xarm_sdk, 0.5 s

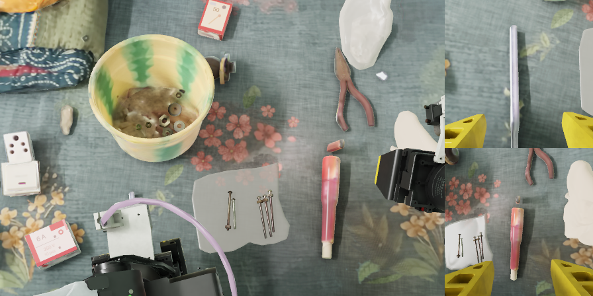R 218 -278 189, 48 19 -86, -2 -97 -23, 45. L 138 56 66, 55 2 -83, 19 -98 11, 59. Camera 0 0 850, 35 -7 -93, -2 -100 7
right.set_servo_cartesian([218.5, -278.2, 188.8, -165.2, -27.7, -7.9])
right.set_gripper_position(406)
left.set_servo_cartesian([138.2, 56.5, 65.8, 172.8, -32.9, 15.1])
left.set_gripper_position(535)

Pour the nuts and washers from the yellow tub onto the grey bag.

right.set_gripper_position(412)
left.set_servo_cartesian([156.6, 78.5, 123.0, 167.7, -11.9, 28.5])
left.set_gripper_position(545)
